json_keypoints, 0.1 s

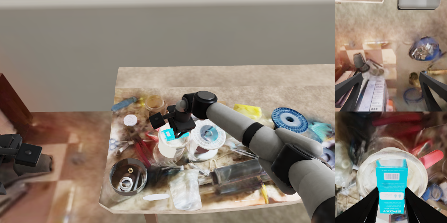R 531 16 114, -3 21 -98, 93 37 5, 37. L 285 422 298, -1 1 -100, -100 0 1, 89. Camera 23 30 854, 63 2 -78, 0 -100 -2
{"right": {"points": [534.5, -8.7, 231.4, 504.1, 5.7, 112.7, 557.3, 27.2, 115.6]}, "left": {"points": [286.1, 421.5, 417.7, 230.7, 422.2, 298.1, 339.8, 422.5, 297.3]}}

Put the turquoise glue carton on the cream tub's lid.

{"right": {"points": [534.5, -8.7, 231.1, 495.6, 2.2, 112.0, 565.8, 30.6, 115.8]}, "left": {"points": [286.2, 421.4, 417.7, 230.8, 422.2, 298.1, 339.9, 422.5, 297.3]}}
